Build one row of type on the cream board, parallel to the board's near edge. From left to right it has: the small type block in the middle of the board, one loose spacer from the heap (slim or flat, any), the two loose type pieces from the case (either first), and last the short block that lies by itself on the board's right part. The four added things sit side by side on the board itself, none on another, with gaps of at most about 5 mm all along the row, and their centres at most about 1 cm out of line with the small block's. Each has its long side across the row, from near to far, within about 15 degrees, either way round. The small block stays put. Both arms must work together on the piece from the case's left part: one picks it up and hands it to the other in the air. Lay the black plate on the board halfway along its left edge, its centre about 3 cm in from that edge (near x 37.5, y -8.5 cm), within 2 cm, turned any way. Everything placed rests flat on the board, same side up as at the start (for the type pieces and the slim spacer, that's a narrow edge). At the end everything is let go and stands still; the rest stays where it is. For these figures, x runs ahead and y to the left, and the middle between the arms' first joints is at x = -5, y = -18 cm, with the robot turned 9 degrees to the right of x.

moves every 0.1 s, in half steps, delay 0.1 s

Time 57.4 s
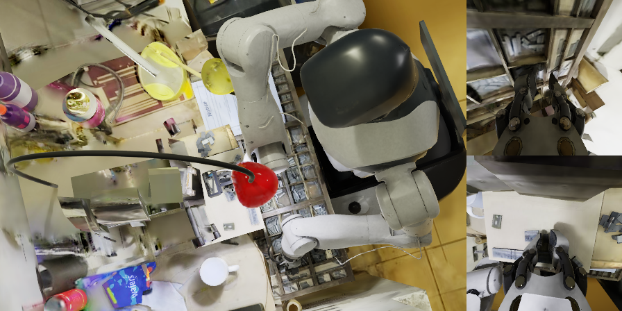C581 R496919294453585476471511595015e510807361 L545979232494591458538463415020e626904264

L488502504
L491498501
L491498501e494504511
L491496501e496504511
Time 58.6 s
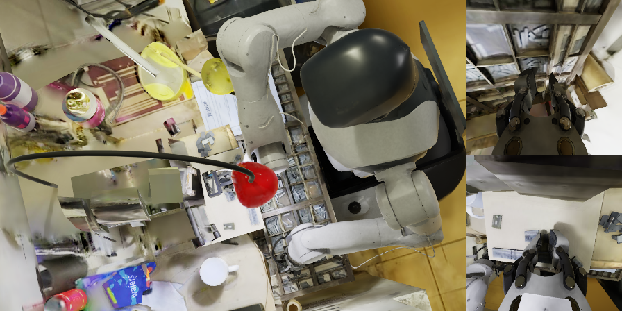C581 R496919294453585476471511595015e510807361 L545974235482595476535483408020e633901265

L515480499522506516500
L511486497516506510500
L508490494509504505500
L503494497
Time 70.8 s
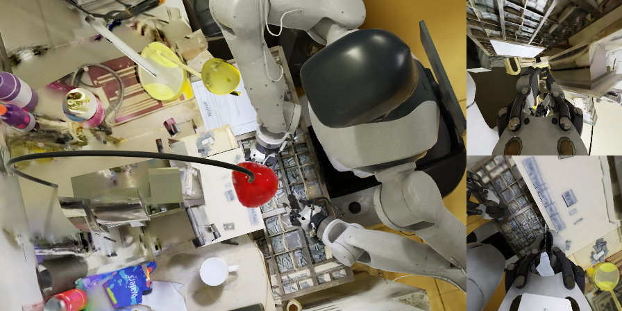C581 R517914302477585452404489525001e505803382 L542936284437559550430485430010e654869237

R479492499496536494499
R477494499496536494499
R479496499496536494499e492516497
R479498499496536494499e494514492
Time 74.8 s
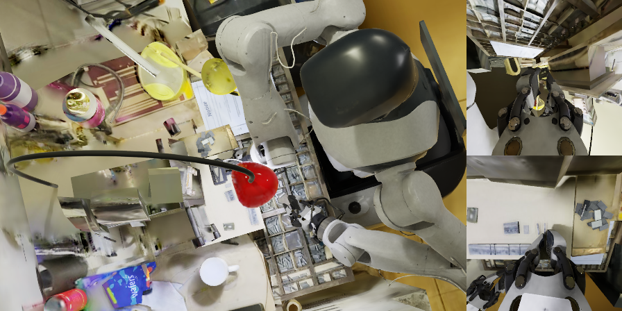C581 R498919305447584486474500597004e510807363 L542936284437559550430485430010e654869237

R502478501500490500500
R500476500502484501500
R499482504504476499506e513468519
R499486504504468499506e514466522
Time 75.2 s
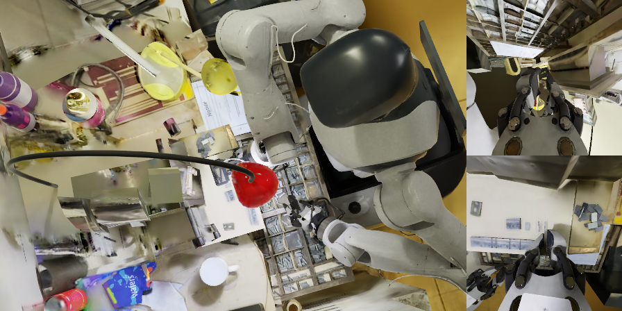C581 R499916305449584483465498594005e510804365 L542936284437559550430485430010e654869237

R495488509504464501507
R497492508504464499500
R499494510507466498505e514472522
R499494508506466500500e517472518
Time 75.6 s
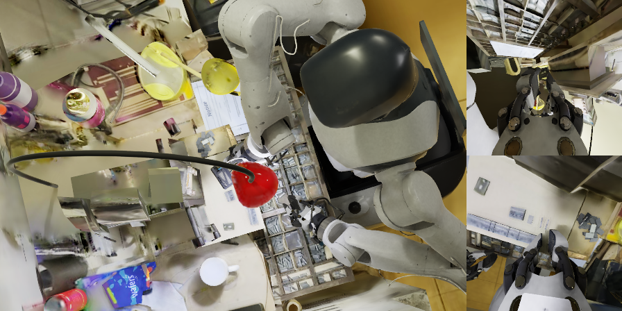C581 R499915306455586474443496582011e511799370 L542936284437559550430485430010e654869237

R497492509506464502505
R499494508504464499500
R497494509504466499505
R497494509506466500500
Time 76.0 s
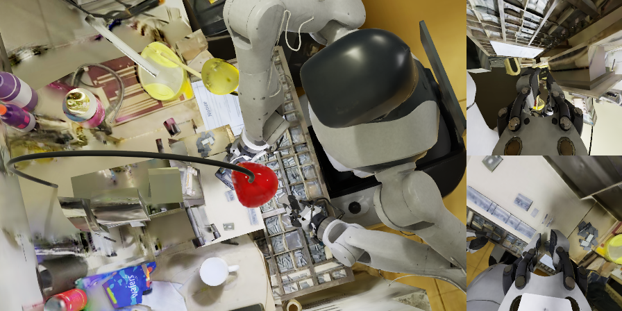C581 R501915306465587466423494563017e514795373 L542936284437559550430485430010e654869237

R497494509506464500505
R496492507506464500500e506488519
R496492507506466500506e502492520
R496494505504466499500
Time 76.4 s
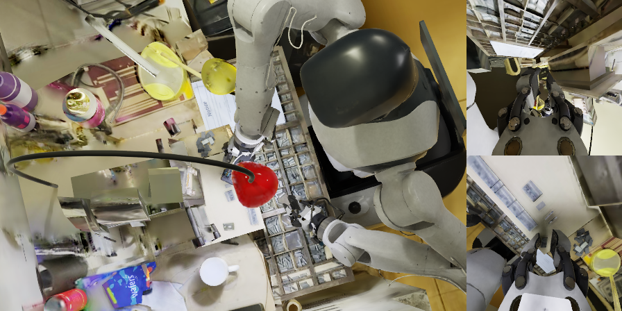C581 R502915308478590462407492536022e517791375 L542936284437559550430485430010e654869237

R496494505504464499505
R496494507504464499500
R494494506504466499505
R496496507506466500500
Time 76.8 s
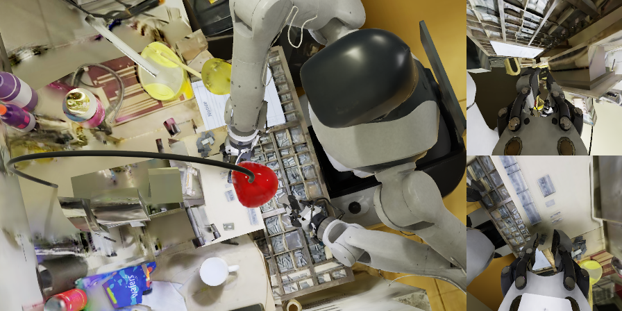C581 R503914309490591461401493508028e517790377 L542936284437559550430485430010e654869237

R496494505506464500505e491504514
R497496503504464499500e489508515
R499496502503466497500
R501498504504466499500
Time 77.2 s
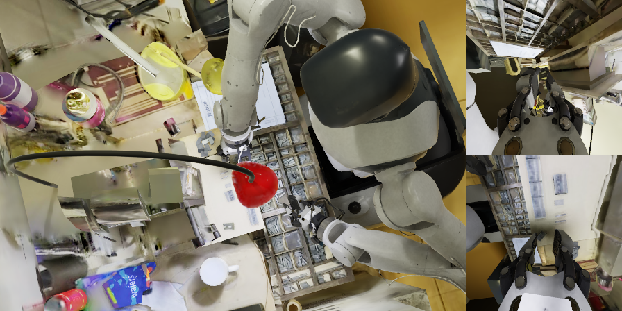C581 R503914310500593464402493484032e516790378 L542936284437559550430485430010e654869237

R499498504504464499500
R501500504505464497500
R501500504505464497500e483516507
R501500503504464499500e480520508
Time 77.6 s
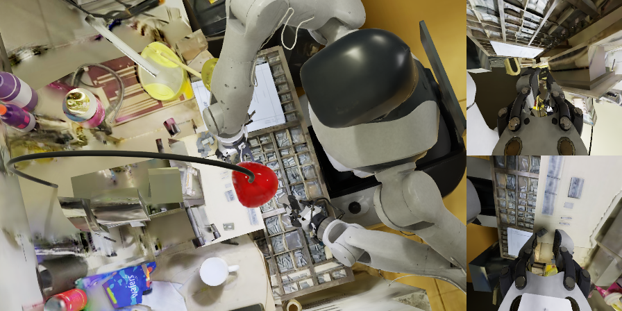C581 R504914312512595470411496454033e515792378 L542936284437559550430485430010e654869237

R502498501503464499500
R504498501505464497500
R504498501505464497500
R503500499505464497500
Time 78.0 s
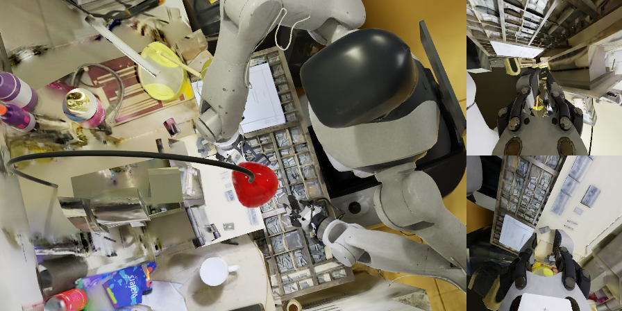C581 R505914314520596479427500431033e512795378 L542936284437559550430485430010e654869237

R504500499505466497500e480526504
R504500499503468499500e480526504
R503500497499482497500
hold
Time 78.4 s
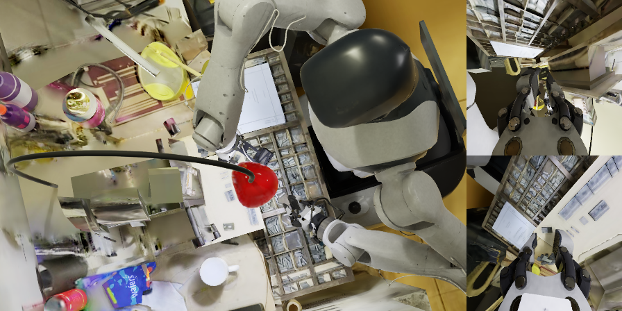C581 R506914315524596488445503417033e509799378 L542936284437559550430485430010e654869237

hold
hold
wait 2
R500498500502494501500
R501500503503490499500
